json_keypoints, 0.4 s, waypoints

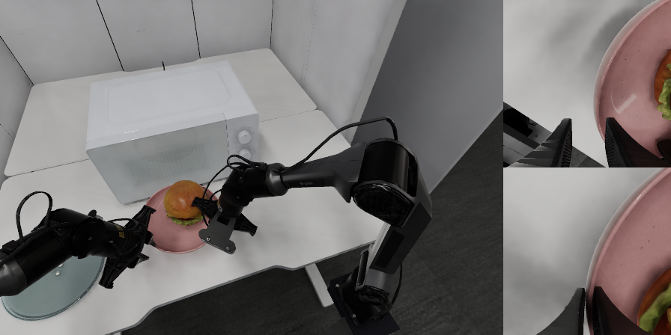R 246 -39 92, 20 23 -95, 60 74 31, 5. L 213 129 149, 22 -23 -95, 69 -65 31, 24. Camera -103 -9 724, 62 -21 -76, -32 -95 0
{"right": {"points": [221.1, -66.5, 206.6, 238.2, -47.9, 88.6, 253.1, -29.4, 96.3]}, "left": {"points": [186.8, 155.7, 263.4, 228.0, 114.4, 156.3, 198.0, 143.0, 142.6]}}

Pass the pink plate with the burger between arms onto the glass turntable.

{"right": {"points": [219.9, -65.0, 203.8, 237.7, -44.8, 86.4, 249.6, -30.0, 92.4]}, "left": {"points": [188.3, 154.0, 261.5, 230.5, 112.7, 154.8, 200.1, 141.4, 140.7]}}
